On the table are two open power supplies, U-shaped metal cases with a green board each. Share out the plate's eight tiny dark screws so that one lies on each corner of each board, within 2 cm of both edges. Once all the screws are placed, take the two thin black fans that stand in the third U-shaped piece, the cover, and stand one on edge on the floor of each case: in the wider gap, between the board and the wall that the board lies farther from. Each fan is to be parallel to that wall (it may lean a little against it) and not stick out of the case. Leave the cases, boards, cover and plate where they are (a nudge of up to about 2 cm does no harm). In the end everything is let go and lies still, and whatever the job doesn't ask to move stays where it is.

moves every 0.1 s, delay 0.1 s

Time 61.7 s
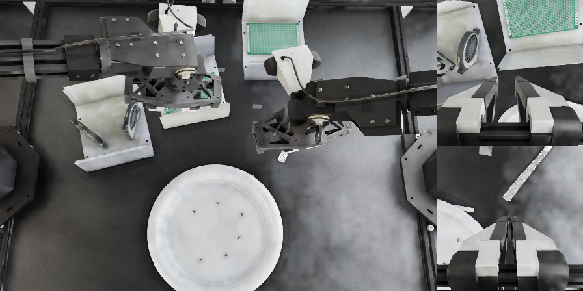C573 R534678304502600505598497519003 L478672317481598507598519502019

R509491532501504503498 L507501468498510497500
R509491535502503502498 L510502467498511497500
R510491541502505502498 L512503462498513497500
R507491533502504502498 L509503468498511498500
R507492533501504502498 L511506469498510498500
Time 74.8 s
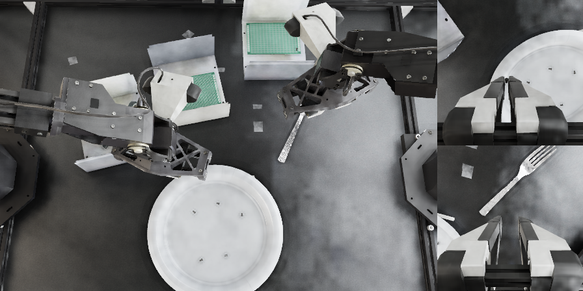C573 R542672316498600506595499533019 L479678292509600501597491476003

R486506463499491499500 L491492544502489497498
R489506471499493499500 L492494536501491498498
R485505474499493499500 L496495535502491498498
R479505474499493500500 L499495538502491497498
R474506468499491500500 L500494544502489497498
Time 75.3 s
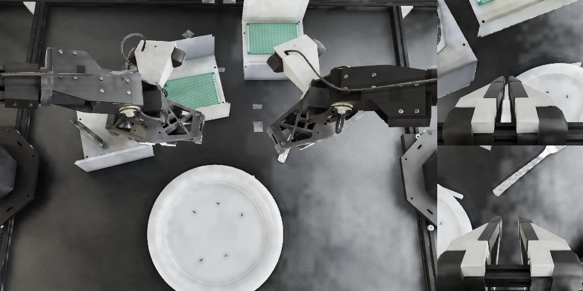C573 R537674303499600505590499543019 L478676306512599504599488489003

R480504475499493500500 L501494537502491497498
R478505477499493500500 L506495536502492497498
R474507477499493500500 L510496537503492497498
R469508472499491500500 L512497544503490497498
R476505478500492500500 L508498535502491498498
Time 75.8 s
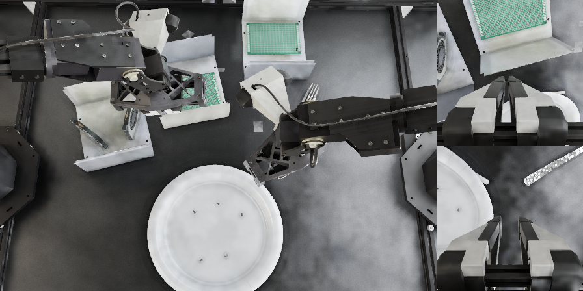C573 R527677292500600503585499553019 L480675320516598507599484501003

R475506480500492500500 L511499534502491498498
R471508481499491500500 L515500536502491497498
R466510479499490500500 L518501541503490497498
R474507484499493500500 L512500534502492498498
R473507485499493500500 L513505531502494499498
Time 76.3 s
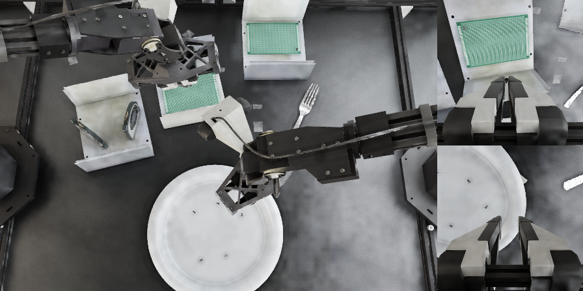C573 R515681283500600502578499563019 L486675333518598511597481512003

R467509486499492500500 L517509531502495499498
R463511485499491500500 L520514533502495499498
R473506488500494501500 L514508528502496498498
R472507490500495501500 L509515521502497499498
R470510492500495501500 L507521517
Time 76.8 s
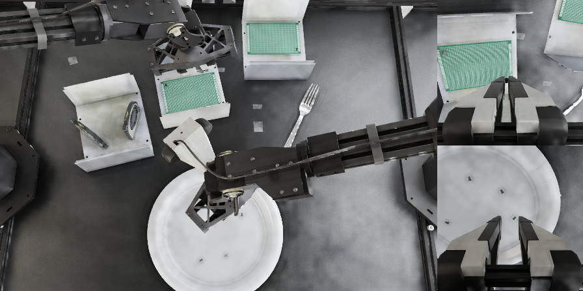C573 R503685278501600501572499569019 L493680343519597512596479517003

R469510493500495501500 L506524516
R480504495500497501500 L503513514
R484504496 L501510512
R485505497 L500511510
R485506496 L499512509
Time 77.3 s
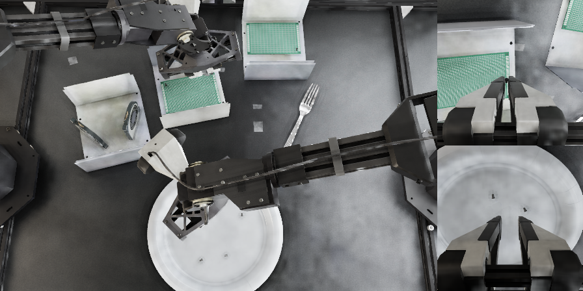C573 R494691276502600501570498572019 L496689345519597513596479518003

R487504497 L498511509
R489502498 L496509507
R492501498 L495508507
R493502498 L494509507
R493502498 L493509507
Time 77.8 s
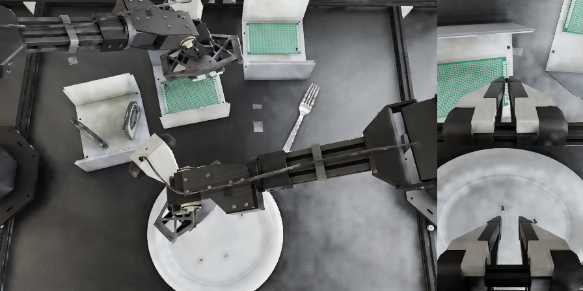C573 R490695275502600501570498572019 L497693346520597513596478517003

R493502498 L493509506
R494501499 L493508507
R495498499 L493506506
R495495499 L493503506
R496495499 L493502506
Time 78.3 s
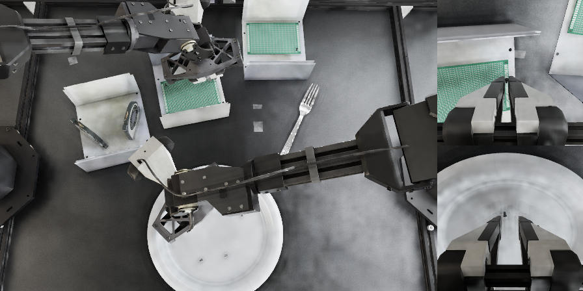C573 R489697275502600501570498572019 L497696346520597513596478517003

R496495500 L493502506
R497495499 L494501506
R498496499 L495500505
R498496500 L498499503
R498496500 L498499501
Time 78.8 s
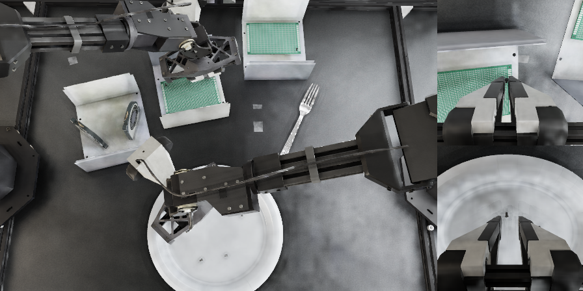C573 R489697275501600501569498572019 L496696347519597514596479518003

R499497500
R500498500
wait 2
R500498499
hold
L501498500
L501498501
L501498500
L501498500
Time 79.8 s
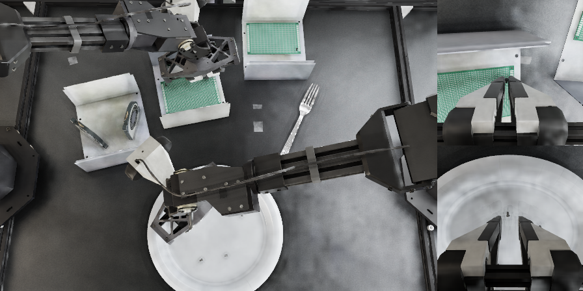C573 R488696275501600501569499572019 L495697347518597514596479518003

L501498500
R500503498 L502498501
R501507496 L503498503
R502508496 L503499502
R503511498 L503501502
R505515499 L503503503
R505517501 L503506502
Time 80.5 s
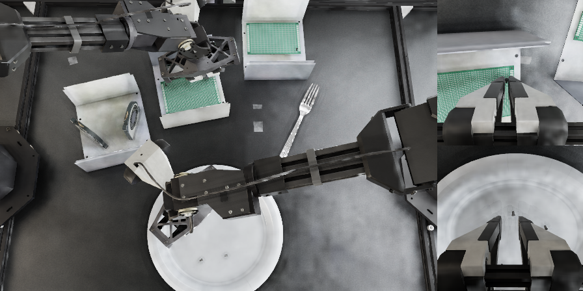C573 R487696273498600501568501573019 L495697347518597514596479518003

R505517501 L502507502
R505516502500500497500 L502507502
R506516502500500496500 L501507502
R507515502500501496500 L500507501
R507514502500501496500 L501507502
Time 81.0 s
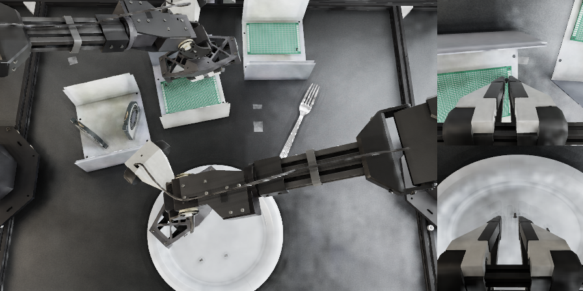C573 R487697273497600500568502573019 L496696348520597514596478518003

R507514502501500496500 L500507502
R506514503501501496500 L500505501
R505511502 L502501501
R503507501
R502503502
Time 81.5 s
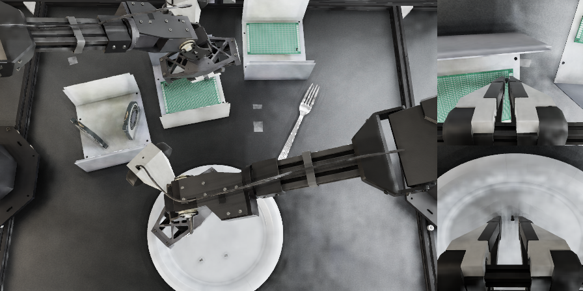C573 R488700273500600501568500573019 L496698348519597514596479519003

R502503502
R501502501
R502502501
R501502501
R501502501
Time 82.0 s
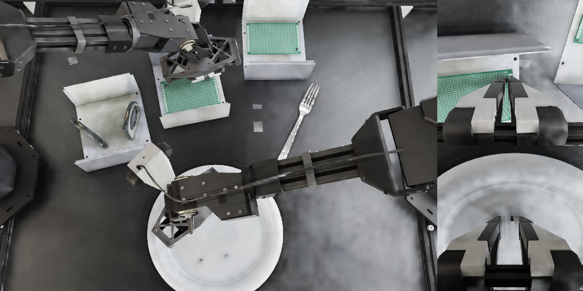C573 R488700273500600501568499573020 L496698348519597514596479519003

R501502501
R501501501
R501502501
hold
R500500500
R500499500
R501500501500499500481 L499500500499500500514
R501500501500500500481 L500500500500500500511
R501500501500500500491 L500500500500500500507
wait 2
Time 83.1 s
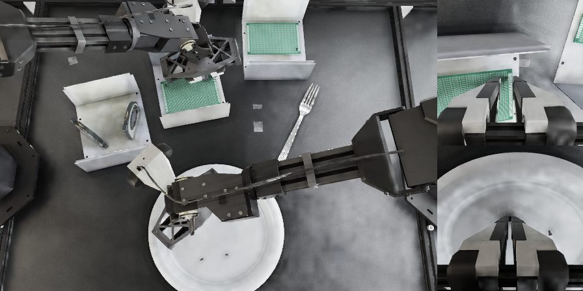C573 R488700273500600501568500573003 L496698348519597514596479519013

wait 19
R500497501
R501496501
R501493502
R502491502
R506485503 L500497500
R509480504 L500494500
R516473507 L500487500
R519465510499501503498 L502480501
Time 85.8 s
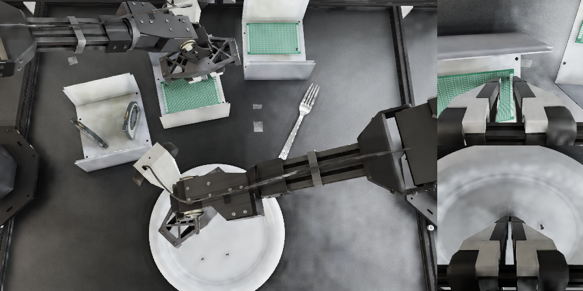C573 R493699274504600501568496573003 L495698348518597514596480519013

R522462514499504505498 L503470501501500498507
R525465516499505506498 L503463500501500497507
R521469515499505506498 L503463500501501497500
R521472518499507506498 L501462497501501497500
R523473521499509506498 L498460495
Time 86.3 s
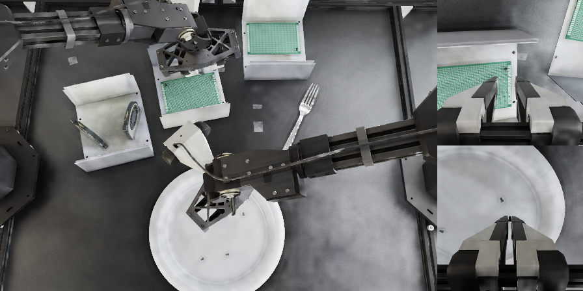C573 R504691279503600501571497570003 L495691348517598513596481519019

R525473523499510506498 L497457493
R516478517499507505498 L499466493
R515481519499507505498 L494471486500501498500
R517481523499508505498 L488473477499502499500
R520479529499510506498 L482472469499503500500
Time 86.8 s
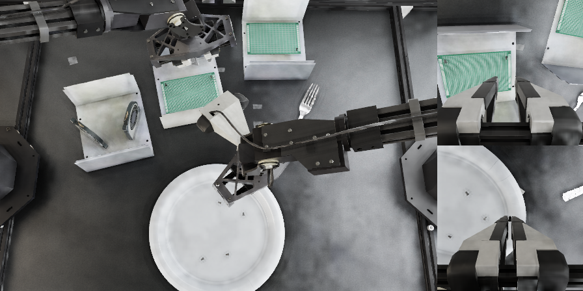C573 R516684288499600501580500560003 L492678346518598514596480520019

R514483523499508505498 L485480473
R512484525500508505498 L485488469499503501500
R512484529500509505498 L483494464498503502500
R514483534500510505498 L481495458498503503500
R509486527500508504498 L486496466499503502500
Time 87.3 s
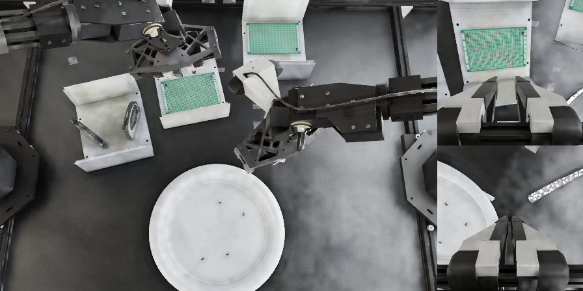C573 R525679300496600501587503549003 L484672335516598511597482518019

R506487528500508504498 L488499465499503502500
R506488531500508504498 L488502462498503503500
R507487538500509505498 L488502456498504504500
R505488531500507504498 L491501464498504503500
R501489531501507504498 L494503463498504503500
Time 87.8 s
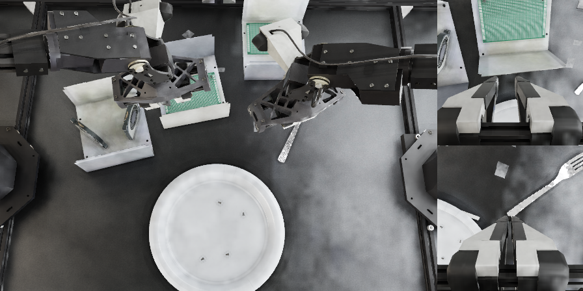C573 R530675314493600502593506536003 L480671320512599509598486515019

R499489534501507505498 L496505461498503503500
R497488541501509505498 L497506455498503503500
R494488534501507505498 L498505463499503502500
R490489534502507505498 L502506465499504503500
R488491536502507505498 L507508464498503504500
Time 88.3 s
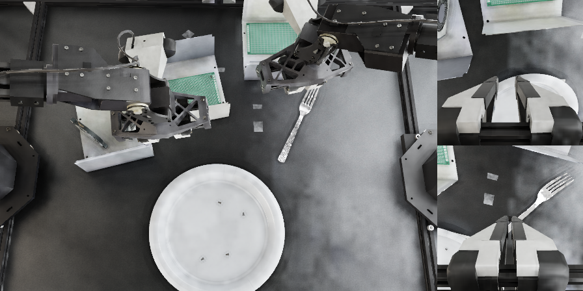C573 R532674328491600504597508524003 L480673305510599506599490513019

R487491543502509505498 L511512460498503504500
R489491535501507505498 L511508466498503503500
R486493534501506504498 L515509469498503503500
R481493538502507505498 L520511469498503503500
R479494542502508505498 L524513466498503504500
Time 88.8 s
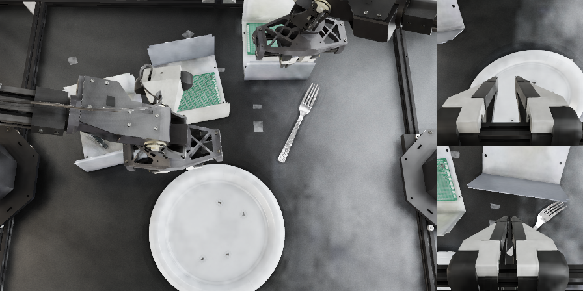C573 R530673342489599506599510513003 L485676293505600504599494510019

R484493534502506504498 L518510471499503503500
R482499532502505504498 L520511473499503502500
R478505532502504504498 L526513475499503503500
R476509536502504504498 L530515472498503503500
R482504528502503504498 L521510477498503502500
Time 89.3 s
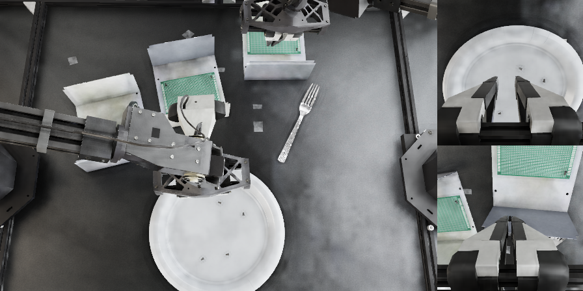C573 R524677355488599507599512505003 L495682283501600502600499507019

R485511523502502504498 L522511480499502502500
R485518518502501504498 L525514481
R486521516502500503498 L525515482499502501500
R489509512503500503498 L515508485
R490505509503500504498 L512507488
